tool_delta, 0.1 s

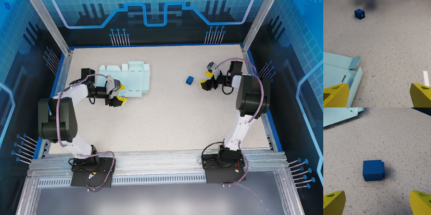R 234 879 646, -75 47 47, 55 4 84, 68. L -189 820 507, 88 44 20, 22 0 -98, 64. Camera 958, 0 88 47, 100 0 0

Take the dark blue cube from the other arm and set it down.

R498497496502502498501 L500500500500500500501
